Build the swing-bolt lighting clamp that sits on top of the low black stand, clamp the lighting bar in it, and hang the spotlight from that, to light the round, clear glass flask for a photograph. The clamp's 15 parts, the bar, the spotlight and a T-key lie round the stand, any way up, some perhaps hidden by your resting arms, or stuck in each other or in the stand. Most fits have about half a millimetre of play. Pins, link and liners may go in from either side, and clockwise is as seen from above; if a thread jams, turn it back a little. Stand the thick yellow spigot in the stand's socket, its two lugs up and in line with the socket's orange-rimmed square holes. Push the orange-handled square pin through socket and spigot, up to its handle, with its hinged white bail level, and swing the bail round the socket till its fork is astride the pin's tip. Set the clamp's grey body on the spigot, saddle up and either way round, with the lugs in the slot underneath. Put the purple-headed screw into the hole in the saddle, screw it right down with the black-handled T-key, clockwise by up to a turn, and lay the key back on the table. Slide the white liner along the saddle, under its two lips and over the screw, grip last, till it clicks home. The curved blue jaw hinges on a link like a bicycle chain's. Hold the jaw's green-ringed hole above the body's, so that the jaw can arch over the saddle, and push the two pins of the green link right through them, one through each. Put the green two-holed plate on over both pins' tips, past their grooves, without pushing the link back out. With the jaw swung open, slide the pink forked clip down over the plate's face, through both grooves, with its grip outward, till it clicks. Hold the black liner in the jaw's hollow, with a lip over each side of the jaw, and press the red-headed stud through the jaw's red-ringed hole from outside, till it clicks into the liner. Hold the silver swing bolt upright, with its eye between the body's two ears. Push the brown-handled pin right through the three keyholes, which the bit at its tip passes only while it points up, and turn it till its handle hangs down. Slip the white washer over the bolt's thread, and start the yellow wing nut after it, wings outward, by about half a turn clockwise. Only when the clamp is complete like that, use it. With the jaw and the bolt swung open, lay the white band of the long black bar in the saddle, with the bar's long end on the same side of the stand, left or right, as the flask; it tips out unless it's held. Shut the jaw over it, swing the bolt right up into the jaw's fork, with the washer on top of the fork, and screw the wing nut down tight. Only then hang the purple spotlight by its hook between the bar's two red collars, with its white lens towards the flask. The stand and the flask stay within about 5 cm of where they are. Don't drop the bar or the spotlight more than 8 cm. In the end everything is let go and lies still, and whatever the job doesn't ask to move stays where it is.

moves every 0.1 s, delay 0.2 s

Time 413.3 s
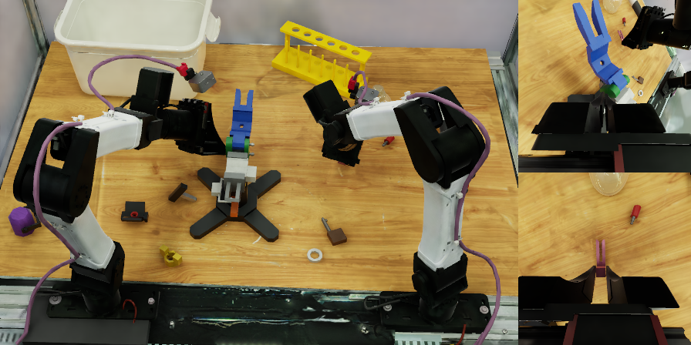C550 R554794509531576558587502451017 L487769495577549541562454437000

R539495476502533494490 L504491501503502498500
R531493483503525494490 L504491501503502498500
R531493484502523493490 L504491501503502498500
R530496484501521493490 L504491501503502498500
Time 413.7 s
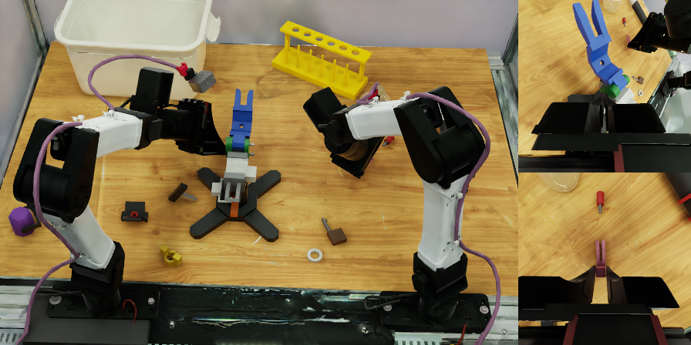C550 R559794503543576548573502432017 L487769495577549541562454437000

R530496484501521492490 L504491501503502498500
R526497487501516492490 L504491501503502498500
R526499488500514491490 L504491501503502498500
R526499489499512491490 L504491501503502498500
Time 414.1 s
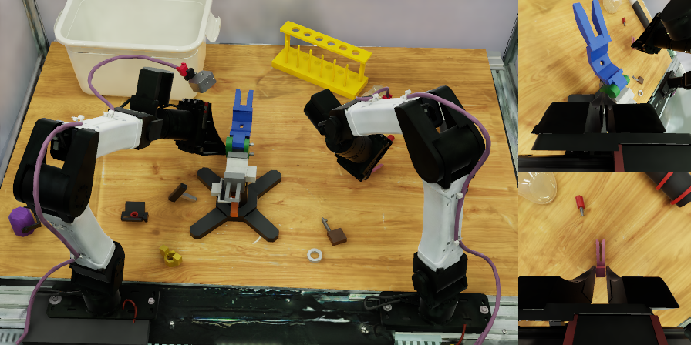C550 R562793500549577541561503421017 L487769495577549541562454437000

R526499489499512491490 L504491501503502498500
R527499489499512491490 L504491501503502498500
R527499488499512491490 L504491501503502498500
R527499489498511491490 L504491501503502498500
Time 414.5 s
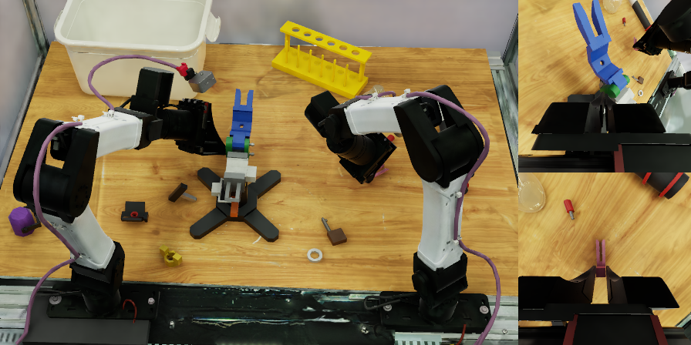C550 R564793497553577536552504415017 L487769495577549541562454437000

R524499492498509491490 L504491501503502498500
R521498494499506491490 L504491501503502498500
R519498495499504491490 L504491501503502498500
R519498495499502491490 L504491501503502498500
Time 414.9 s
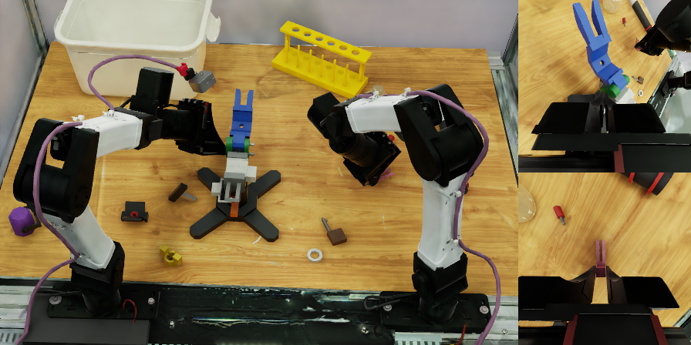C550 R566793496555577532546503411017 L487769495577549541562454437000

R519498495498502490490 L504491501503502498500
R517499496498501491490 L504491501503502498500
R513499496498501493490 L504491501503502498500
R508499498499500496490 L504491501503502498500
